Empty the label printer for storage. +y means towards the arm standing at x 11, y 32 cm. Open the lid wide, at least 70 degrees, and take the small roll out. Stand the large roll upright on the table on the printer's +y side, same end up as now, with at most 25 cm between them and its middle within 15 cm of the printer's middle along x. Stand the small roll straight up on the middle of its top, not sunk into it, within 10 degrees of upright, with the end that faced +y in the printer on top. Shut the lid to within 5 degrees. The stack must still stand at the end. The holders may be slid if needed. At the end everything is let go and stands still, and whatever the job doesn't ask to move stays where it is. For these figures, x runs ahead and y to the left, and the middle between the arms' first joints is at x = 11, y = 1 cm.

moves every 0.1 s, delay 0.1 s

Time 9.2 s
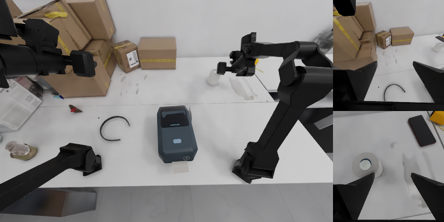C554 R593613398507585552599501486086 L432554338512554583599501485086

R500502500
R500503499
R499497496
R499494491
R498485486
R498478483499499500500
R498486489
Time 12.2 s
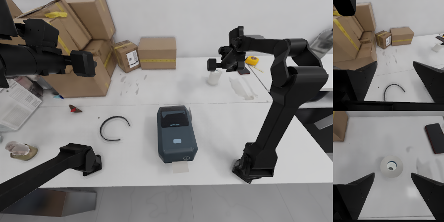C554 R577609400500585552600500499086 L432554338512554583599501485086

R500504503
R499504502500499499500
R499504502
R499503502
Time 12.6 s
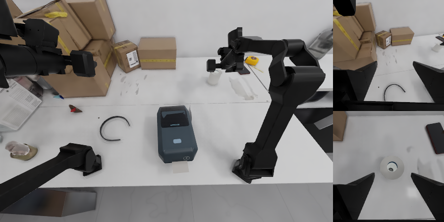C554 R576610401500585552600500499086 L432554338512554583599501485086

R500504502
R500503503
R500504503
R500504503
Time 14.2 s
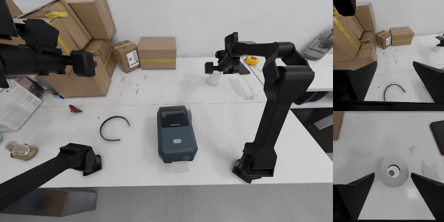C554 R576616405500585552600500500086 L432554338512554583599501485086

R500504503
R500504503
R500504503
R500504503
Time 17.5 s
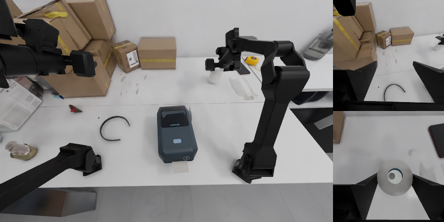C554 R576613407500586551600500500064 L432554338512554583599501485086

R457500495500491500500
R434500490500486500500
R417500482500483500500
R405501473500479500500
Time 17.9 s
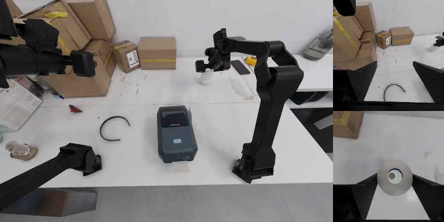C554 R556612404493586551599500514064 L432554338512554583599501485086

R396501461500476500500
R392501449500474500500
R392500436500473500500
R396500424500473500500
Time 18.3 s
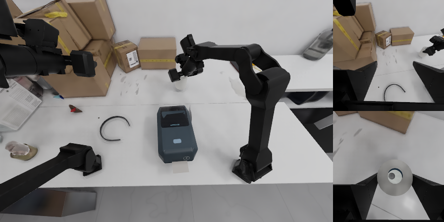C554 R509612384474586544587500550064 L432554338512554583599501485086

R405501414500473499500
R415501408500473500500
R428501405500474500500
R442502406500475500500
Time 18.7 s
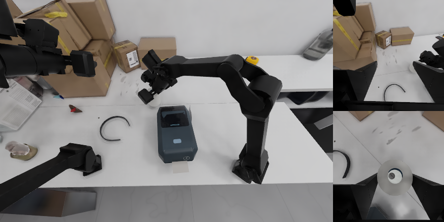C554 R477612352461586533565500576064 L432554338512554583599501485086

R455500412500478500500
R467502421500481500500
R477501434500485500500
R486501451500488499500
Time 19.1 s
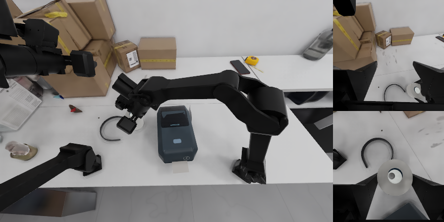C554 R460612318452586520539500592064 L432554338512554583599501485086

R493500472500493500500
R498500489
R500501498
hold
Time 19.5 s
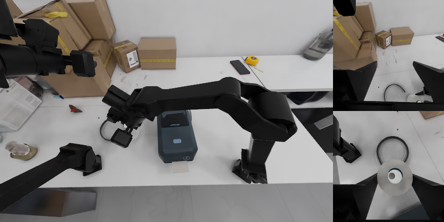C554 R457612308451586516532501595064 L432554338512554583599501485086

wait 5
R500502500
R500504500
R499504500
R500506500
R500504500
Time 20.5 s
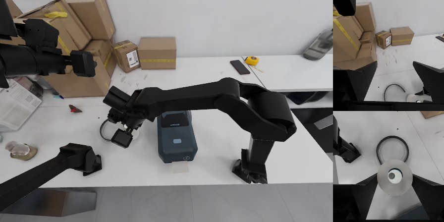C554 R457614308451586516532501595064 L432554338512554583599501485086

R500504501
R500504500
R500505500
R499505500
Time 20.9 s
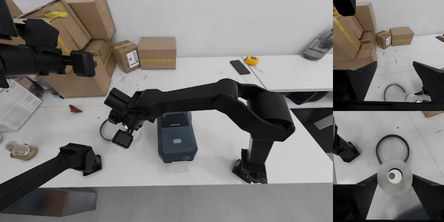C554 R457615308451585516532501595064 L432554338512554583599501485086

R499504500
R499503500
R500504500
R500505500
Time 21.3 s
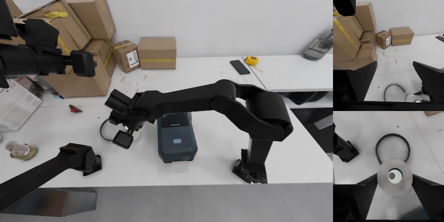C554 R457616308451585516532501595064 L432554338512554583599501485086

R500505500
R500504500
R500504501
R500506500
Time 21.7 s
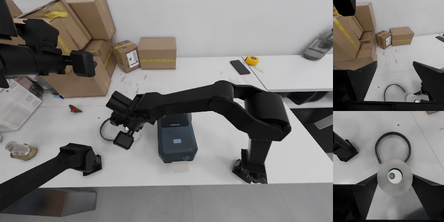C554 R457618308451586516532501595064 L432554338512554583599501485086

R500505500
R500504500
R501506501
R500500500
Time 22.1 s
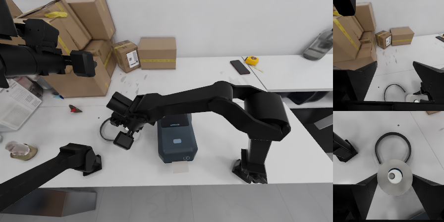C554 R456619308450585517532500595065 L432554338512554583599501485086

R500500500500500500500
hold
hold
R501502500500500499522
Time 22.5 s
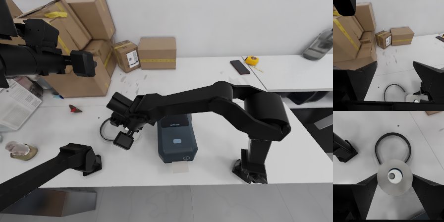C554 R456619308450585517532500595065 L432554338512554583599501485086

R500501500500500500522
R500501500500500500513
hold
hold
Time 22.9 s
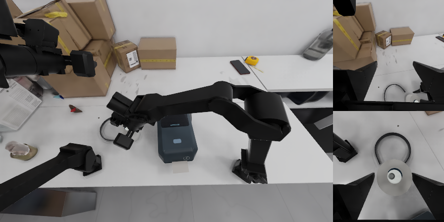C554 R456619308450585517532500595086 L432554338512554583599501485086

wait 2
R506485498
R512471496
R511454496
R508446497
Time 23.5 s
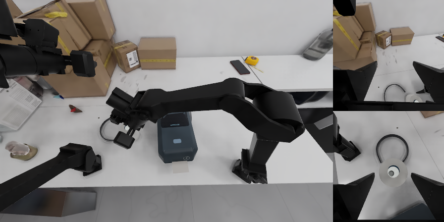C554 R459612307450585517532500595086 L432554338512554583599501485086

R504464499
R501488499
hold
hold
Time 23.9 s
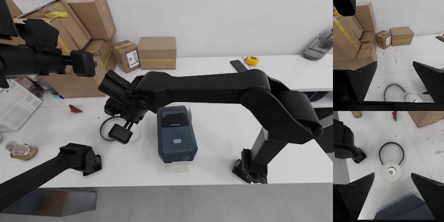C554 R460600307450585517532500595086 L432554338512554583599501485086

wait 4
R501498497501499500500
R506495490503495499500
R513490479506490499500
R521487470510484499500
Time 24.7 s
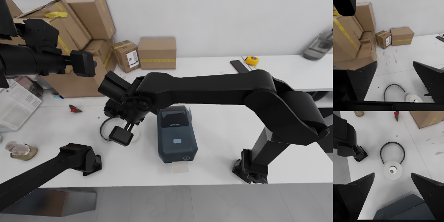C554 R462599304450585517528498596086 L432554338512554583599501485086

R529484463513480499500
R536484459516477499500
R543487458518475499500
R549492460519473498500
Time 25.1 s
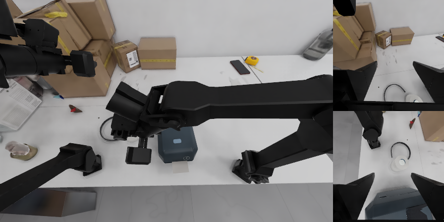C554 R474593289446582517499479598086 L432554338512554583599501485086

R553497462520471499500
R555502467521471500500
R554508472521471500500
R551513478521472500500
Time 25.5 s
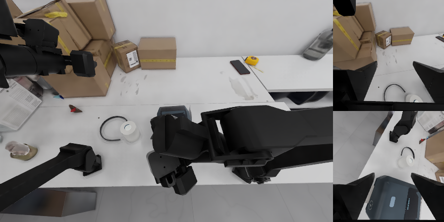C554 R495592274440578516461454580086 L432554338512554583599501485086

R547519483521473501500
R542522488520475501500
R535523492517478501500
R527522495515481501500
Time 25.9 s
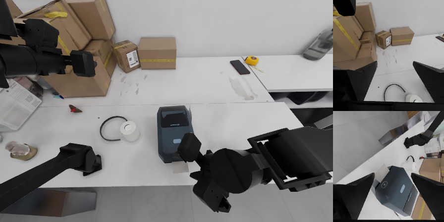C554 R515600268433573512436435541086 L432554338512554583599501485086

R521520496512485501500
R514515498509489502500
R508509498505493501500
R503503500502498501500
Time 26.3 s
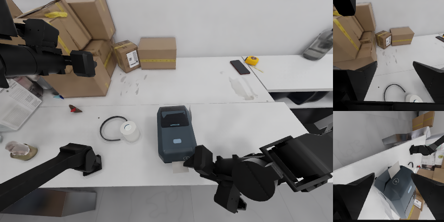C554 R521606267430571510432430522086 L432554338512554583599501485086

hold
hold
hold
hold
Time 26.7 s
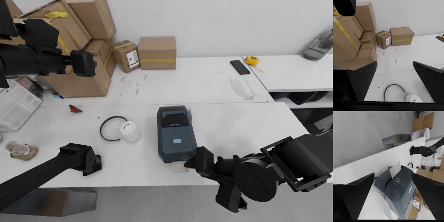C554 R522606267430570510432429520086 L432554338512554583599501485086

hold
L502501500500501501500
L506504501500504503500
L513507502501509505500
L519509503502514508500
L526512502502519511500
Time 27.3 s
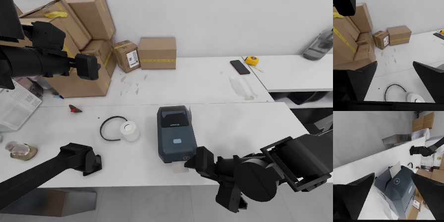C554 R522606267430570510432429520086 L436556339517554583597506476086

L530515500504523513500
L535518498505526514500
L539520495507529515500
L543520491509531516500
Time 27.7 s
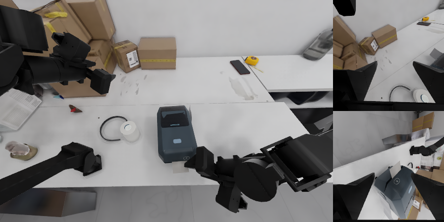C554 R522606267430570510432429520086 L449562338535554577581524447086

L545523486510533517500
L546524482512534517500
L545525477514535516500
L543525473515536514500
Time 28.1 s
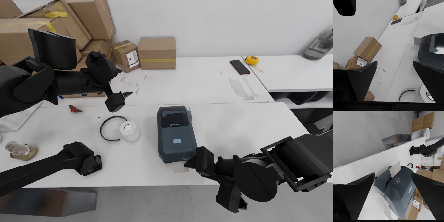C554 R522606267430570510432429520086 L466572331556553563541549423086

L540526469516536513500
L536526466517534511500
L533524463518533510500
L528523462518532508500
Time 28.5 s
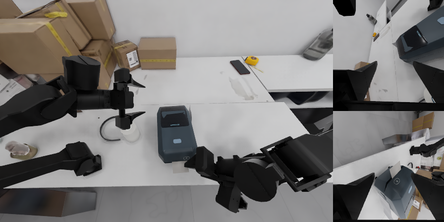C554 R522606267430570510432429520086 L481583318574552542492569428086

L524521463517530506500
L519519465516527504500
L515517468515524503500
L511515472513520503500
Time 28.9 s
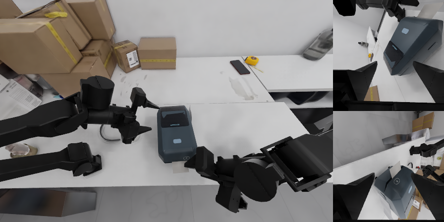C554 R522606267430570510432429520086 L489592304583551521462581455086

L508512477510516502500
L505509483507512501500
L502506490504507500500
L501502496502503500500
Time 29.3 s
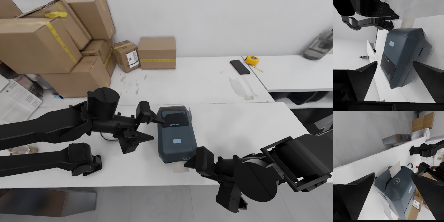C554 R522606267430570510432429520086 L492596295586551510453584475086

hold
hold
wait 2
R499501501500500500494
R499503501500501500494
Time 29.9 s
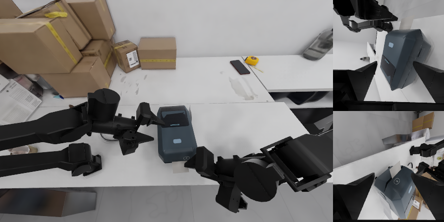C554 R522606267430570511432429520083 L492596295586550509453585476086

R499504501500501500488
R499504501500501500488
R499504503
R499504502500501500488
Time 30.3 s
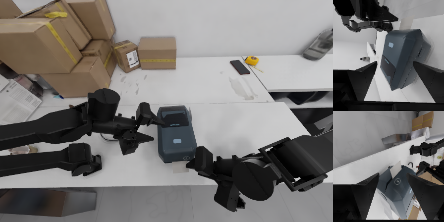C554 R521608267429570511433429521068 L492596295586550509453585476086

R498505502500502499488
R499505502500502499494
R499504502
R499504502
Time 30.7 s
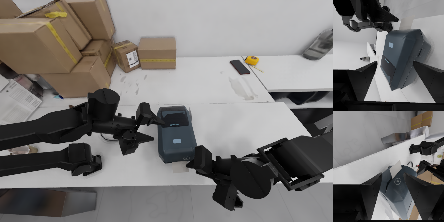C554 R521608268429569512434428523046 L492596295586550509453585476086

R498504502500501500488
R498504502500501500488
R499505502500501500495
R499505503
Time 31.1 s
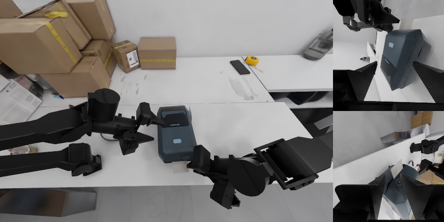C554 R520610269429569513435428524034 L492596295586550509453585476086

R499504502501501500500
R499504501500501500488
R499505502500502499488
R499505502500502499494
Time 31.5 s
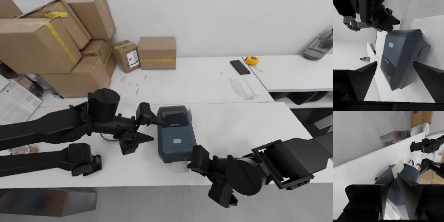C554 R520611270429569515435428525017 L492596295586550509453585476086

R499504502500501500494
R499504502
R499503502499501500494
R499503503499502500492
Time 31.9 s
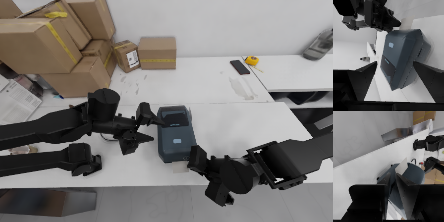C554 R519614270431570516434429526006 L492596295586550509453585476086

R499504504
R499503504499502500500
R499502503
R499502503499502499500
